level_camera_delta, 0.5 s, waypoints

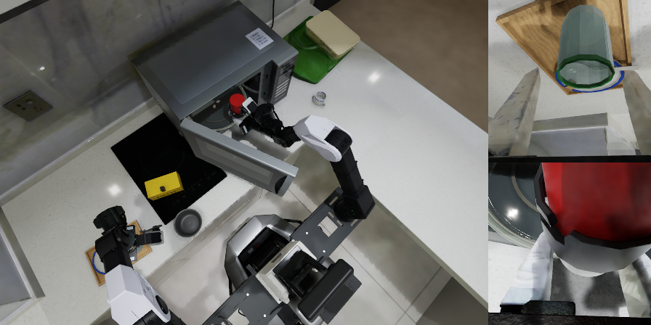R -18 821 505, -67 42 61, 67 1 74, 52. L -387 839 7, -33 94 -6, 21 1 -98, 68. Camera 926, 0 94 34, 100 0 0

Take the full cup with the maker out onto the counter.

R534481453503499504460 L500500500500500500501
